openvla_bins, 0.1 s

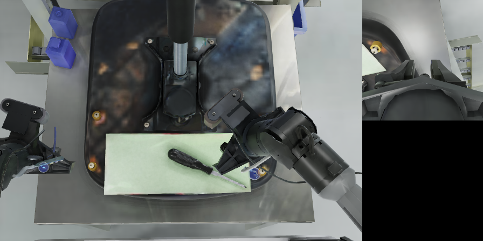R 107 42 804, -20 9 97, -74 63 -22, 37. L -265 58 814, 8 -6 100, -96 -28 6, 23. Camera 919, 0 -30 -95

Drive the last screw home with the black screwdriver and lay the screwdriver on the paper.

118 129 128 128 126 120 112 124 127 128 130 126 120 71
